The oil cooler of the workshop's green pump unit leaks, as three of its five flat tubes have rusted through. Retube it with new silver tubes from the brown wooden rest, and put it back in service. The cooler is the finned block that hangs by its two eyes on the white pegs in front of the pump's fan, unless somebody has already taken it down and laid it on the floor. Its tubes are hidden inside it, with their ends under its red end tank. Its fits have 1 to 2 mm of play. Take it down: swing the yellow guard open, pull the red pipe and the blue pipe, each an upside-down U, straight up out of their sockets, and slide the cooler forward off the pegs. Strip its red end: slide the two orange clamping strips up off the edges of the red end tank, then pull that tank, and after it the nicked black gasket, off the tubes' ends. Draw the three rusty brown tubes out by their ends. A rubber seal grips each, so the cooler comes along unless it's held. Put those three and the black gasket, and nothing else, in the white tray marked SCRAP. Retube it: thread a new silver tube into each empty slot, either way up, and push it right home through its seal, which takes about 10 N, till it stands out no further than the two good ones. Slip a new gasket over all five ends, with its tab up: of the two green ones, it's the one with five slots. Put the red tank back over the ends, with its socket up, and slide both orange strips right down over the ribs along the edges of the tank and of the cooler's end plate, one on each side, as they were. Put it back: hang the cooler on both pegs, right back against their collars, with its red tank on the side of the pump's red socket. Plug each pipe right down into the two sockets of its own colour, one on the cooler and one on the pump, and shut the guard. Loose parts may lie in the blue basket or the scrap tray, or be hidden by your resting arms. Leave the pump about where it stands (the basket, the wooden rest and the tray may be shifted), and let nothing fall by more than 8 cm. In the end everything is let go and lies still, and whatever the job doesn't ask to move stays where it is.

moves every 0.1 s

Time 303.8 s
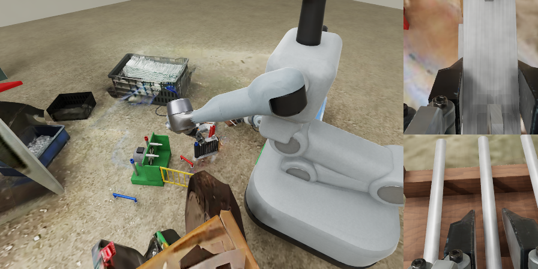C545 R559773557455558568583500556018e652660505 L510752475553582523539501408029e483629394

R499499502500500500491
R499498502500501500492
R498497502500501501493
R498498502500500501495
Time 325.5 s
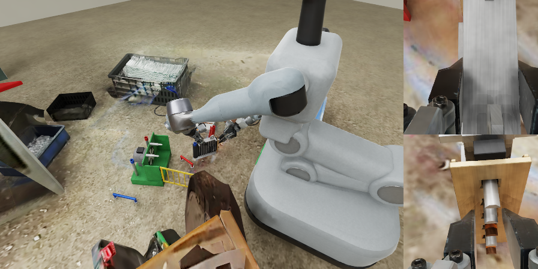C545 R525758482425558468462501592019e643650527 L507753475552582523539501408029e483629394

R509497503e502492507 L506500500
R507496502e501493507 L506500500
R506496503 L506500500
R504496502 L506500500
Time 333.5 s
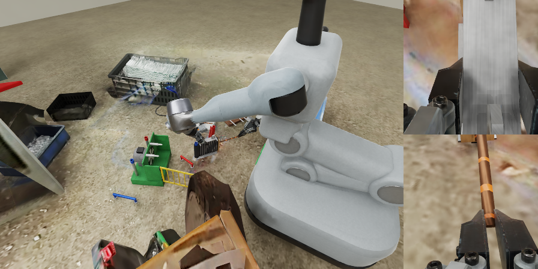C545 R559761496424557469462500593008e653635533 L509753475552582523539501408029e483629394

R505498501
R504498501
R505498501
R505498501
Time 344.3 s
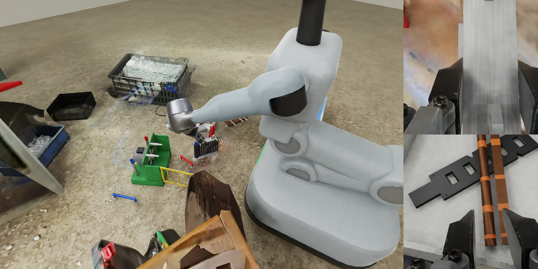C545 R515769546428569509512500599020e633652530 L509753475552582523539501408029e483629394

R500488500
R501484501
R501484501
R501484500
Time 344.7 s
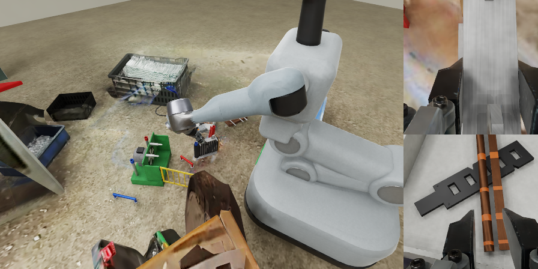C545 R515764546428569509512500599020e635649532 L509753475552582523539501408029e483629394

R500484500
R501489500
R506493499500504501500
R513495499500507501500
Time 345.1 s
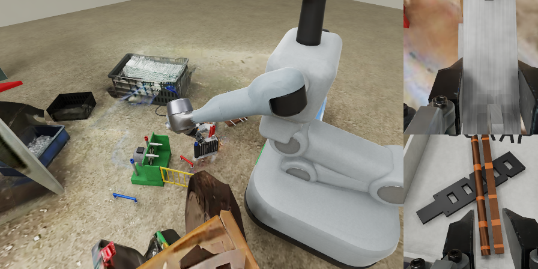C545 R516760546428568512516500599020e638647533 L509753475552582523539501408029e483629394

R516495496500507501500
R514493498500508502500
R509495498500505502500
R510499497500505501500
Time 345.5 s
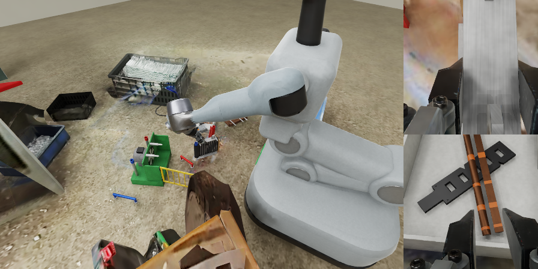C545 R521758546428567519525499597020e643646531 L509753475552582523539501408029e483629394

R513500500500508501500
R515502497500509501500
R514503496500508502500
R509502496500505501500
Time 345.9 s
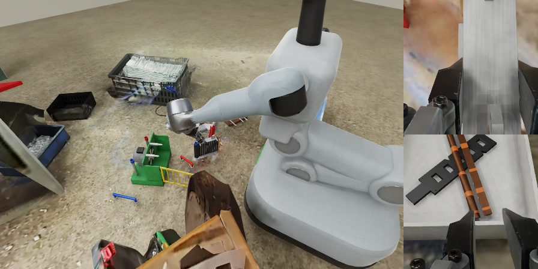C545 R527759546430566527535499594020e646647529 L509753475552582523539501408029e483629394

R511502498500506501500
R512501499500508502500
R516503496500509501500e505502495
R515503496500509501500e504502495
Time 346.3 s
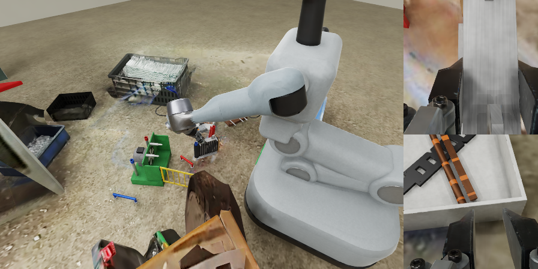C545 R532760546432564536546498589020e648648527 L509753475552582523539501408029e483629394

R510502495500505501500
R511503495500505501500
R514502498500507501500
R515503496500508501500
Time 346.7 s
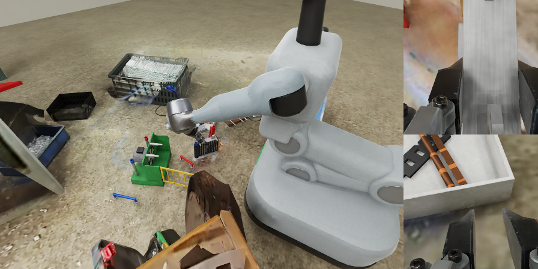C545 R537761545435563542554498584020e649649524 L509753475552582523539501408029e483629394

R515502498500509502500
R510502498500506501500
R511502498500506501500
R512501499501508502500
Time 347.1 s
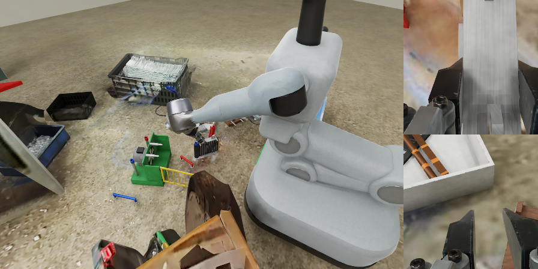C545 R541761545438562549561499579020e651651521 L509753475552582523539501408029e483629394

R515503496500508501500
R515503497500508501500
R511501500500506501500
R510502498500506501500
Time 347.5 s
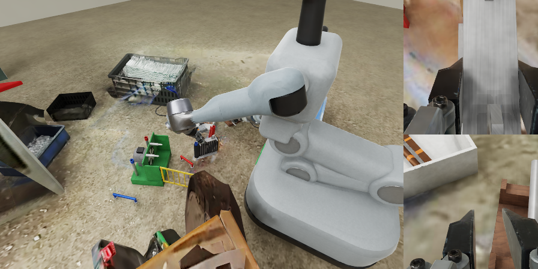C545 R546763544442561555569499573020e652653517 L509753475552582523539501408029e483629394

R512502501501507501500
R512503498500506501500
R512503500500506501500
R511502501501506501500
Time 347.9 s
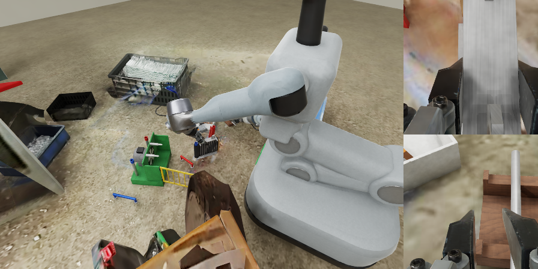C545 R550763544447559561575500566020e653655514 L509753475552582523539501408029e483629394

R509502500501505500500
R509502500500504500500
R506502503500503501500
R505504504500503500500
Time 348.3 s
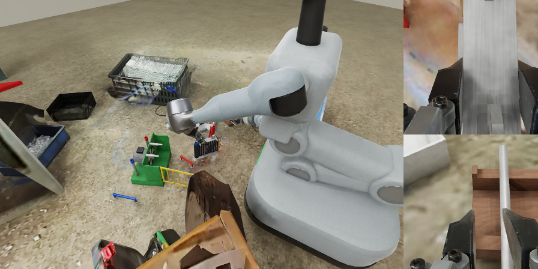C545 R553764544450559564578500562020e653656512 L509753475552582523539501408029e483629394

R504505504
R502504504500503500500
R502503506
R501503505500503501500
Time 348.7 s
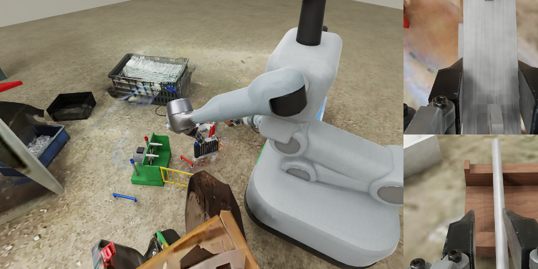C545 R553766544452559565580500560020e652657511 L509753475552582523539501408029e483629394

R502503506
R501503505501502501500
R502503506501503501500
R502504505
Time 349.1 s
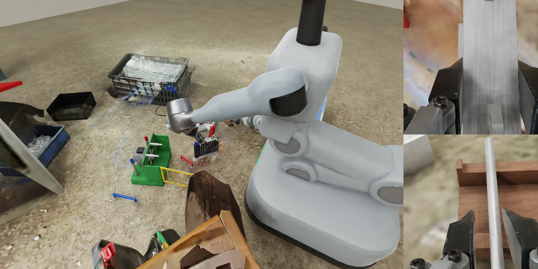C545 R554767546453558567582500557020e651659509 L509753475552582523539501408029e483629394

R502503506500503500500
R502503506
R500501503
R501500502e502502495
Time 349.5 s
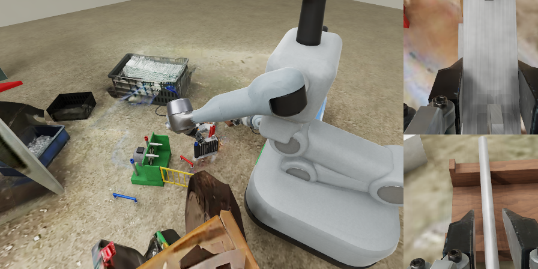C545 R554768547455558568583500556020e651659509 L509753475552582523539501408029e483629394

Re502502495
R502501500
hold
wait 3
R500502503
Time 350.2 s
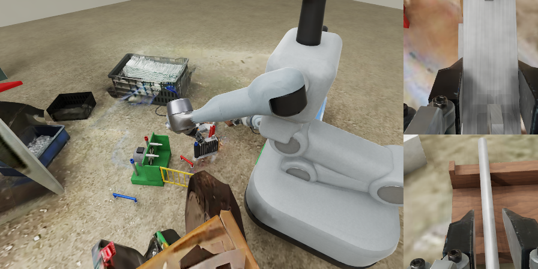C545 R554768547455558568583500555020e651660508 L509753475552582523539501408029e483629394

R499503504
R498504506
R496503506
R497503505
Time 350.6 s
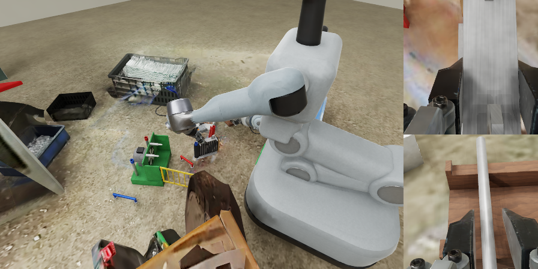C545 R554770549455558568583500556020e650661508 L509753475552582523539501408029e483629394

R497502504
R497502504
R497502505e498504495
R497503505e498504494
